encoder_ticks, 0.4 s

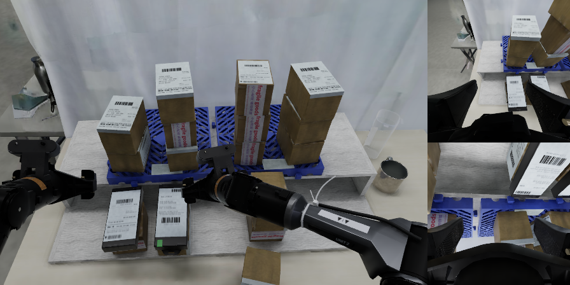R joints 39 92 -73 -36 43 63, 318 -3 237, 64 24 -73, -24 96 11, 99. L joints -3 54 -57 4 50 -3, 275 297 321, 75 2 -67, 0 -100 -3, 98. Camera -131 0 828, 71 -1 -71, -2 -100 0
2496,3093,1219,1642,2534,2764,99,2011,2657,1405,2093,2612,2012,98

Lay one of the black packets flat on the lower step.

2599,3268,1043,1639,2699,2876,100,2068,2571,1483,2063,2589,2034,100
